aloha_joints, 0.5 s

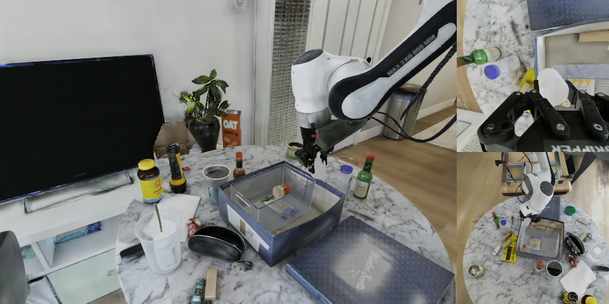R joints -45 20 46 -124 -41 127 46, 536 -54 200, -6 -30 -95, 28 91 -31, 46. Camera 252 595 587, 65 -61 -45, -69 -72 -2
[-0.777, 0.342, 0.807, -2.166, -0.724, 2.225, 0.800, 0.52]

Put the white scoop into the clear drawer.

[-0.676, 0.482, 0.782, -1.977, -0.791, 2.099, 0.757, 0.07]
